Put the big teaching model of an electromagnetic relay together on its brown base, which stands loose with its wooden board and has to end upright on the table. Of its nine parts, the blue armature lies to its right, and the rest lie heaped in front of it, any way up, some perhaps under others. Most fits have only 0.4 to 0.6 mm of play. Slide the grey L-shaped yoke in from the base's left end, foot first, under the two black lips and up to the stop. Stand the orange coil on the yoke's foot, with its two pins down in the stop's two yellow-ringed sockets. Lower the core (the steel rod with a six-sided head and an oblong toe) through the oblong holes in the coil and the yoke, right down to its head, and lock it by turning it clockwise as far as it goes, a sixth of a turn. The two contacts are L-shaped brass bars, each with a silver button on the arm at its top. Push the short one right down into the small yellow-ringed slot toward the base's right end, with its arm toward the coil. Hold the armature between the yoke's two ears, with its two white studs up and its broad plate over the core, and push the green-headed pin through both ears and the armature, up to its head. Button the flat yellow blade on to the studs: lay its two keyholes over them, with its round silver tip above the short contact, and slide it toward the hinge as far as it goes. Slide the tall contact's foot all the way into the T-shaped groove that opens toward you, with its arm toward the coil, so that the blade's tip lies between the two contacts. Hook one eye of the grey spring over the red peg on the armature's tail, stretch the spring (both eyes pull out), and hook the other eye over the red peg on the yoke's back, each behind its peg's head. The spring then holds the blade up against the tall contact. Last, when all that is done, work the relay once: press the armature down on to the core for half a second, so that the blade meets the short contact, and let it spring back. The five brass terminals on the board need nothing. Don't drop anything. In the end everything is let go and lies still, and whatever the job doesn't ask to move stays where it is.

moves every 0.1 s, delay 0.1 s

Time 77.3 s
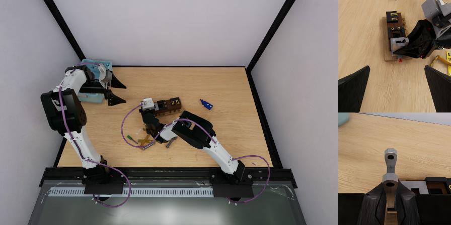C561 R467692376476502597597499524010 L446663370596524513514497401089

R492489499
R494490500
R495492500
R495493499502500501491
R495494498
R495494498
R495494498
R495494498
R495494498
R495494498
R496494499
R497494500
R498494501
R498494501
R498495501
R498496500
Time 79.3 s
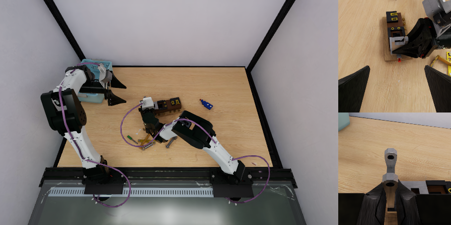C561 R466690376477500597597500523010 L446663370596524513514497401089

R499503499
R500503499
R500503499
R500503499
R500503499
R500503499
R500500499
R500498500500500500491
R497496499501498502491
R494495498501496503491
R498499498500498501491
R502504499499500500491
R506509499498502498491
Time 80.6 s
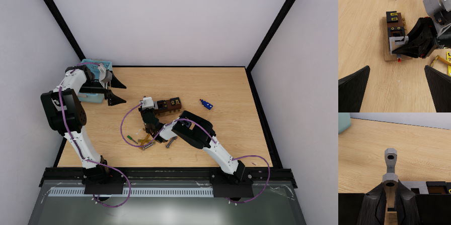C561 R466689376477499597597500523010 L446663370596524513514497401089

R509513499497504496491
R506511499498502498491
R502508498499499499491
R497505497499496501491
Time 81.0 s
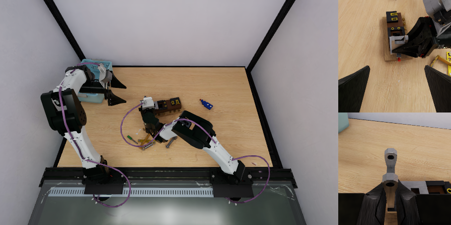C561 R467689376478499598598500522010 L446663370596524513514497401089

R494503497500494502491
R499506498499497500491
R504510498498499499491
R509514499497502497491
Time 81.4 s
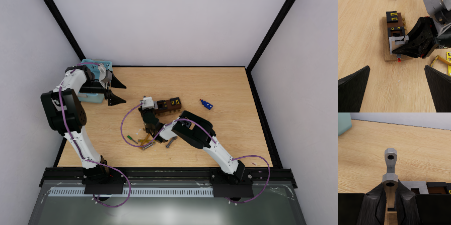C561 R466689376477498597597501523010 L446663370596524513514497401089

R513516500496504495491
R509513499497502497491
R505511499498499498491
R501508498499497499491
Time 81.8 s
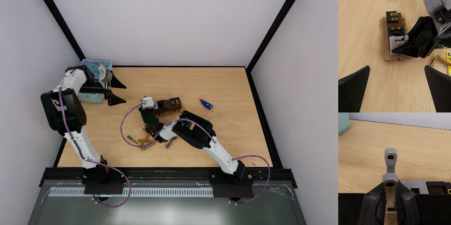C561 R466689376478498597597501522010 L446663370596524513514497401089

R498505497500495501491
R503508498499497500491
R508512499498500498491
R512516500497503496491
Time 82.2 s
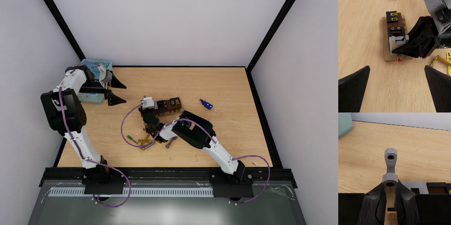C561 R466688376477498597597502524010 L446663370596524513514497401089

R515517501496504495491
R511514501497502496491
R507511500498499498491
R505510500498499498491
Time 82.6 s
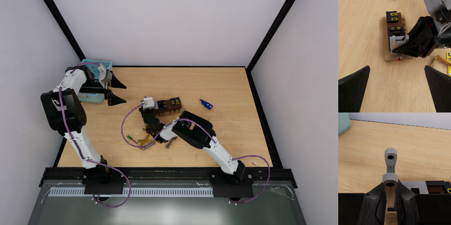C561 R467689376477498597597502523010 L446663370596524513514497401089

R505510500498499498491
R505509500
R506509501
R506509501
R504508500
R502506499
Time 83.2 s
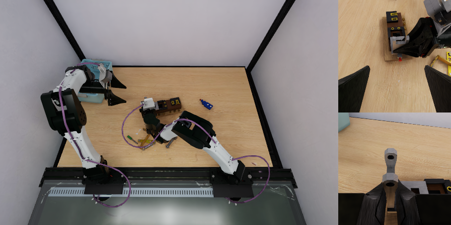C561 R467690376477499597597501523010 L446663370596524513514497401089

R502503500
R502502501
R502501501
R502501501
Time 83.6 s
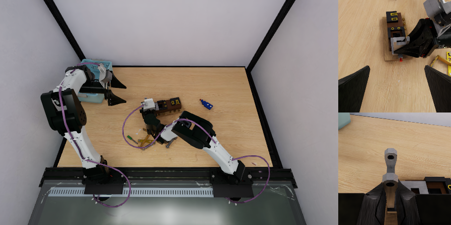C561 R467691375476500597597500524010 L446663370596524513514497401089

R502501501
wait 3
R497498499
R494496496
R491496496
R489496497500500499491
R489494499
R488492499
R488489498
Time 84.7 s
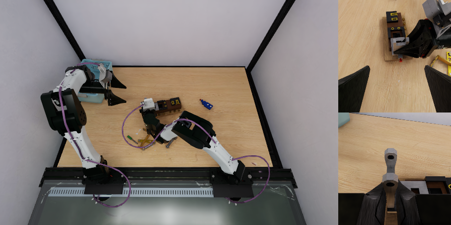C561 R467692375476501597597500524010 L446663370596524513514497401089

R489488498
R492490498
R494490500501501501491
R496490500
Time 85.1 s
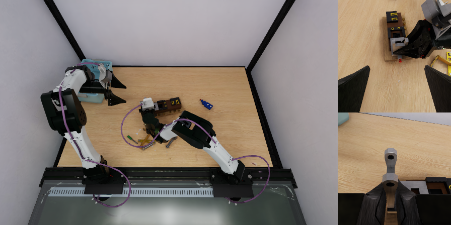C561 R467692376476502597597498524010 L446663370596524513514497401089

R497492500
R497493501
R498494500
R497493500
R496494499
R496494499
R496493498
R496493498
R496494499
R498494501
R498494501
R497494500
R497494500
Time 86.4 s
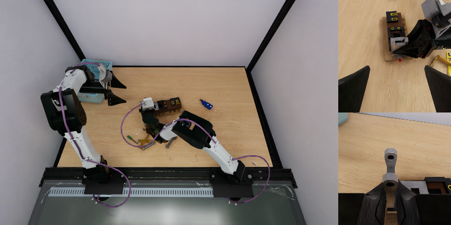C561 R467691376477502597597499523010 L446663370596524513514497401089

R497496500
R498497499
R498498499
hold
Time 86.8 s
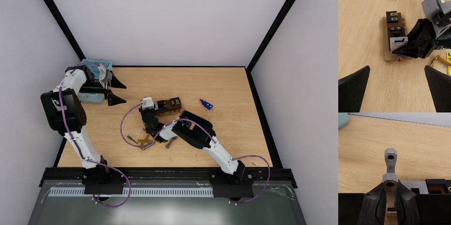C561 R467690376478501597597499522010 L446663370596524513514497401089

hold
R500499499
hold
R497498498501498501491
R494496497502495503491
R498501498500497501491
R502507498499499499491
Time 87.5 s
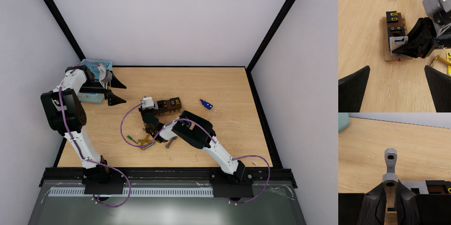C561 R466689376477499597597501523010 L446663370596524513514497401089

R508513499497502496491
R512516499497504495491
R507514498497501497491
R503511498498499498491
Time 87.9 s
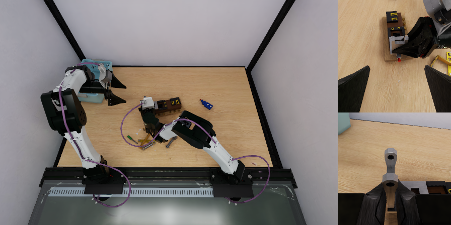C561 R466689376478499598598501522010 L446663370596524513514497401089

R499508497499496499491
R496505497500494501491
R501508498499497499491
R506513498498500497491
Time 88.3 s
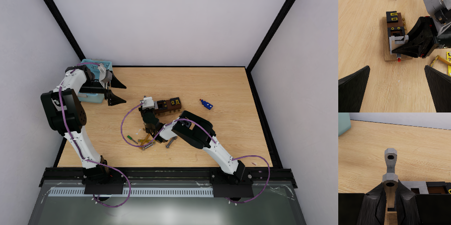C561 R466688376477498597597502523010 L446663370596524513514497401089

R512517499496503495491
R516520500496504493491
R511517499496502495491
R507514498497499496491
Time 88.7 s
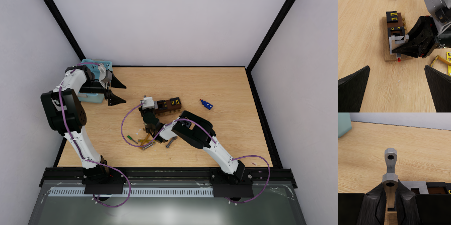C561 R466688376477498597597503523010 L446663370596524513514497401089

R502510498499496498491
R499507498499494499491
R503510499499497498491
R508513500497500496491
